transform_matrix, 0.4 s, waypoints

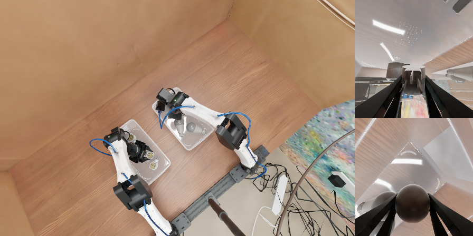R 463 -131 61, 17 -3 -99, 71 -69 14, 58. L 358 119 53, -49 -37 -79, 53 -85 7, 39. Camera 228 24 1026, 20 -14 -97, -61 -79 -1
right matrix: 0.680 0.714 0.169 0.463 0.727 -0.686 -0.030 -0.131 0.095 0.143 -0.985 0.061; gripper: 0.058
left matrix: 0.695 0.530 -0.487 0.358 0.388 -0.846 -0.367 0.119 -0.606 0.066 -0.793 0.053; gripper: 0.039

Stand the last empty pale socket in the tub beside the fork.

right matrix: 0.695 0.695 0.183 0.473 0.712 -0.700 -0.047 -0.137 0.096 0.163 -0.982 0.050; gripper: 0.018
left matrix: 0.687 0.537 -0.489 0.361 0.407 -0.842 -0.354 0.126 -0.602 0.044 -0.797 0.040; gripper: 0.000
